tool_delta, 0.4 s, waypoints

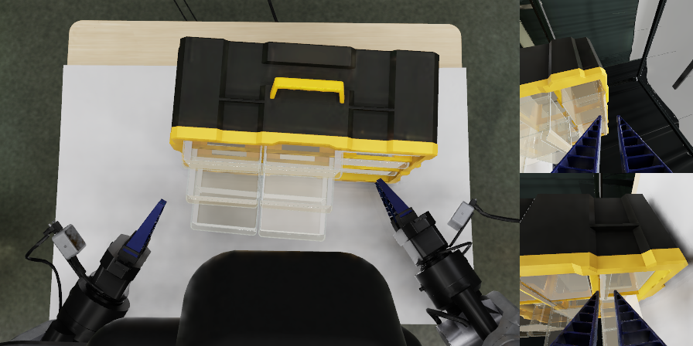R 215 1133 157, -47 9 88, 6 100 -8, 21. L -150 950 99, 49 -28 83, -2 -95 -31, 22. Camera 1233, 0 99 16, 100 0 0

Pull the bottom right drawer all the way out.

R508500509500500500479 L500501500500500500501
